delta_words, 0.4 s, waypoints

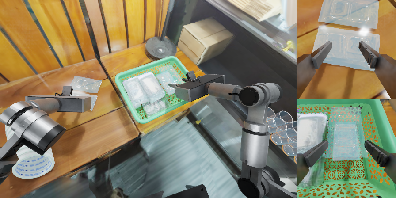R 190 484 364, -32 72 62, 89 0 46, 68. L -228 536 279, -1 83 56, 100 0 2, 50. Camera 559, 11 87 49, 99 -12 0

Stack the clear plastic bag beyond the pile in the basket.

R right 1 down 14 tipaway 0 close 12 L right 5 down 1 near 18 cw 3
